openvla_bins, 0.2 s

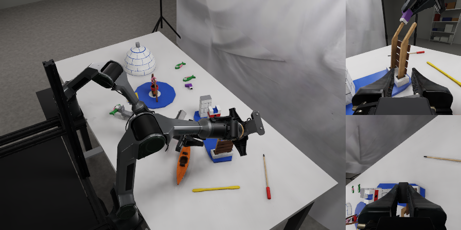R 245 63 1119, 38 10 92, 20 96 -19, 16. L 110 101 1238, 93 31 -17, -34 64 -69, 31. Camera 1009, 0 -73 -69

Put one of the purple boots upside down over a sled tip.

128 129 132 128 128 128 5 128 128 128 128 128 128 81
